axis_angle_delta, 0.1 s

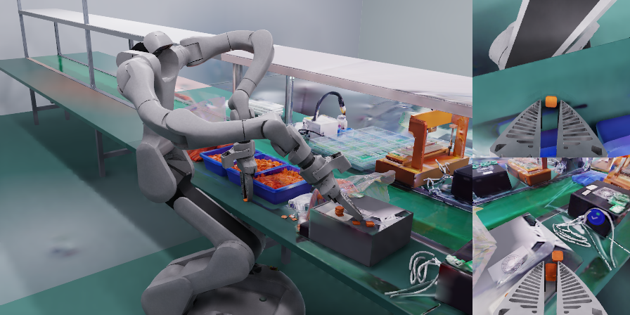R 783 -192 154, 64 22 -73, 33 -94 0, 21. L 319 104 19, 6 5 -100, -65 76 0, 32. Camera 908 -1672 869, -32 88 -34, 94 34 0

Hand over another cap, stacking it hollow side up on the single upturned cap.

right position: -0.2 0.0 -0.6; rotation: 0.11 0.97 0.23 0.3; gripper: 1.9
left position: -0.2 -0.1 -0.2; rotation: -0.48 0.72 -0.51 0.3; gripper: 3.3
